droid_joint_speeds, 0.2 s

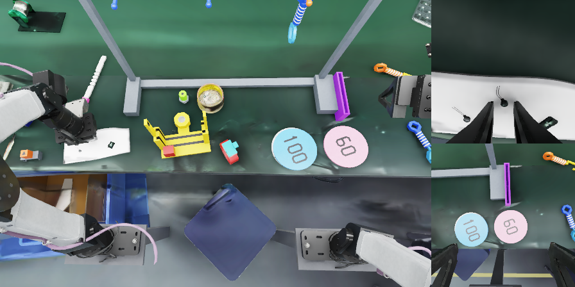R joints -13 76 90 -78 -7 -11, 281 -351 294, 45 3 -89, 0 -100 -3, 90. L joints 16 104 59 -45 0 -1, 285 395 21, -1 0 -100, 29 -96 0, 19. Camera 55 3 715, 30 2 -95, 2 -100 -2

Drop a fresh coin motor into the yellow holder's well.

[0.00, 0.00, 0.00, 0.00, 0.00, 0.00, 0.00, 0.01, 0.04, -0.04, 0.08, 0.00, 0.01, 0.78]
